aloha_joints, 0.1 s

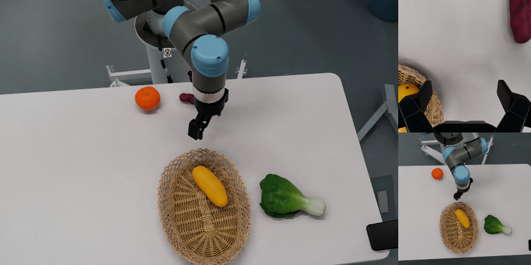R joints 143 -97 -118 -55 90 156, 388 304 85, 0 0 -100, -98 22 0, 87. Camera 850 452 970, -43 -16 -89, -38 92 2
[2.502, -1.700, -2.065, -0.951, 1.566, 2.715, 1.00]

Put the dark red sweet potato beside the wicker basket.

[2.599, -1.485, -2.378, -0.854, 1.567, 2.561, 1.00]
